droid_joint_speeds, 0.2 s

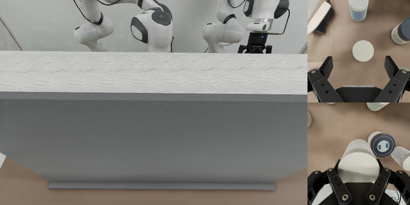R joints 35 6 6 -102 -1 107 29, 440 -12 216, 0 -2 -100, 25 -97 2, 78. L joints -15 -61 16 -158 17 127 -7, 372 448 274, 47 0 -88, 1 -100 0, 88. Camera 1055 -30 879, -60 0 -80, -1 100 1

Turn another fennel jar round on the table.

[0.21, 0.60, -0.01, 0.44, -0.05, 0.14, 1.03, 0.57, 0.00, 0.00, 0.00, 0.00, 0.00, 0.00, 0.00, 0.00]
